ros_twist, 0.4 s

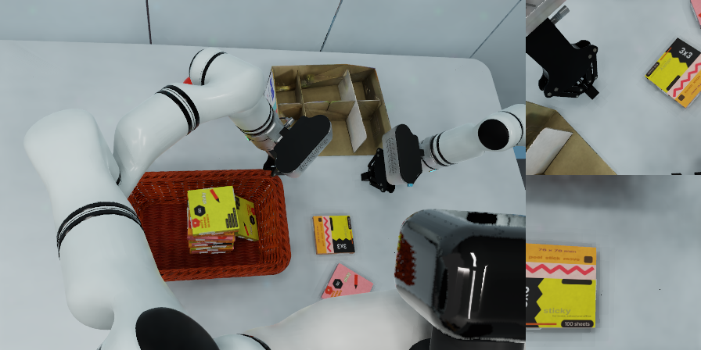R 368 -180 47, 15 31 -94, 99 -2 15, 0. L 361 -4 134, 3 -45 -89, -66 66 -36, 12. Camera 3 205 928, 39 -17 -91, -9 -98 15

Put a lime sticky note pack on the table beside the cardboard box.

right_twist: {linear: {x: 0.000, y: -0.031, z: 0.020}, angular: {x: 0.00, y: 0.00, z: 0.00}}
right_gripper: {position: 0.000}
left_twist: {linear: {x: -0.043, y: 0.211, z: -0.007}, angular: {x: -0.29, y: -0.41, z: -1.20}}
left_gripper: {position: 0.023}
